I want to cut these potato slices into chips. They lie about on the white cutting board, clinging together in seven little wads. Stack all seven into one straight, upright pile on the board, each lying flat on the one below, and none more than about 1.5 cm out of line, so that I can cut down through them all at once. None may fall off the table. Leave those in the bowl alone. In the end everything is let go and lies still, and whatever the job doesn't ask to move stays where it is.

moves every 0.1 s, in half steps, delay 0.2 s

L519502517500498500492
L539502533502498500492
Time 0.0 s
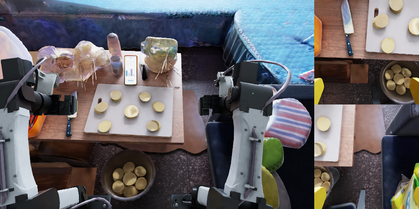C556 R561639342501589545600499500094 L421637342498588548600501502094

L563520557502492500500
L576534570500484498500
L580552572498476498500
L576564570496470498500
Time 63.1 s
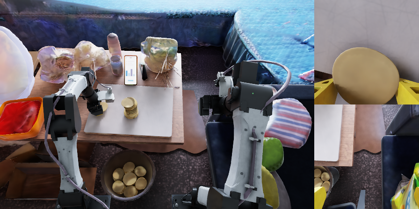C556 R561639342501589545600499500094 L434711387516599501526497404060

L543336509522500500490
L564338503524500500490
L584354496522498500504
L594368491518498499500
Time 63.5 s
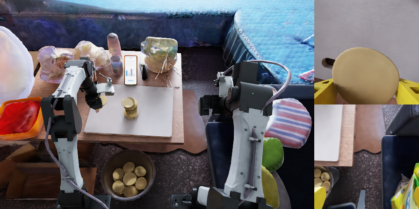C556 R561639342501589545600499500094 L440693387517599502525498403059

L599390488516496499490
L601406486514494499490
L603452482508492501490
L601490482504492502504
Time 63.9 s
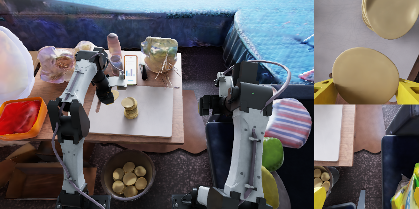C556 R561639342501589545600499500094 L458680384517598503523499403059

L559498489502492504500
L518496495500490504490
L492492503502492504490
L483490507504492504490
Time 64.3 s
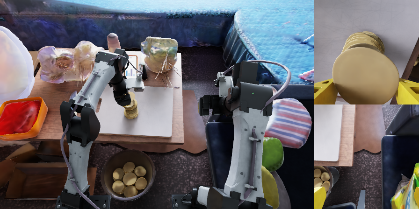C556 R561639342501589545600499500094 L473680381518598503522499403059

L483490507504494504504
L482492505504496504500
L484490505504498504490
L488492505
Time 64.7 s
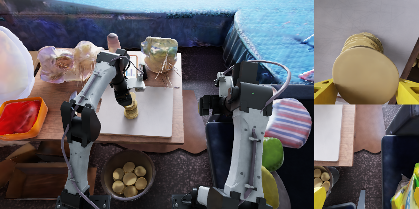C556 R561639342501589545600499500094 L473680381517599503525499403059

L492492503
L498490502502500500504
L500490500
L502490502504500498490
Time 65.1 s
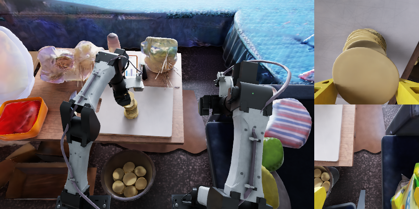C556 R561639342501589545600499500094 L471680381515599504526500403059

L502490502
L500492500
L500492500
L502492498502500498504
